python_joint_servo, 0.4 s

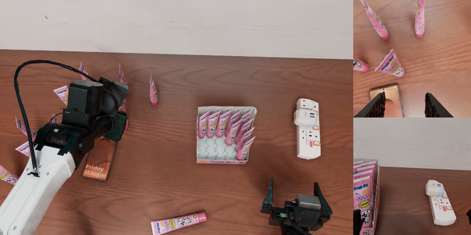R joints 4 1 1 -4 10 -7, 242 -267 196, 99 -12 -6, -11 -98 15, 96. L joints -11 88 71 -34 5 9, 409 167 205, 61 -18 -77, -35 -93 -5, 33. Camera 75 -4 878, 44 2 -90, 4 -100 0
right.servo_j([0.073, 0.017, 0.026, -0.070, 0.181, -0.128])
right.gripper.move(0.096)
left.servo_j([-0.201, 1.530, 1.242, -0.591, 0.080, 0.165])
left.gripper.move(0.033)

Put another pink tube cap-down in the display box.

left.servo_j([-0.006, 1.412, 1.120, -0.501, 0.088, 0.161])
left.gripper.move(0.034)
